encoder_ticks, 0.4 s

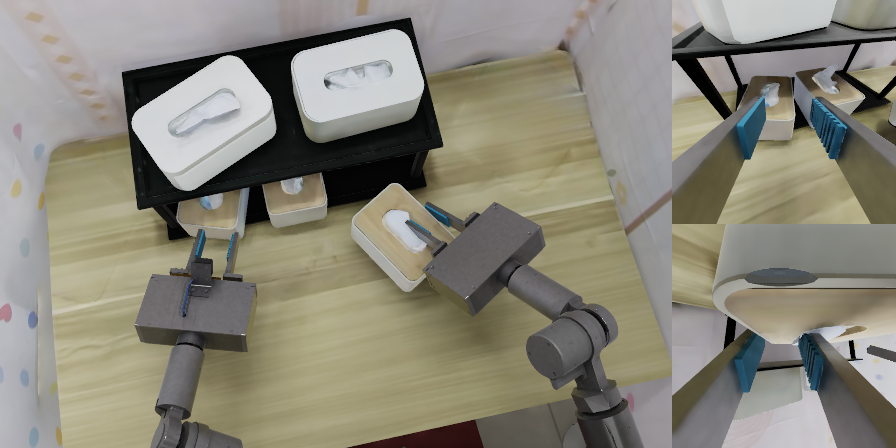R joints 98 -114 81 94 -1 -54 -25, 449 -160 137, 73 40 -56, -47 88 1, 31. L joints -76 -96 130 -102 42 34 -32, 491 144 144, 86 -31 -41, -34 -94 0, 41. Camera 210 37 1063, 27 -7 -96, -25 -97 0
3169,746,2968,3123,2040,1428,1759,31,1181,955,3529,885,2529,2435,1685,41

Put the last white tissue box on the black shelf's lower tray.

3171,741,2843,3010,1734,1523,2153,0,1181,955,3529,885,2529,2435,1685,41
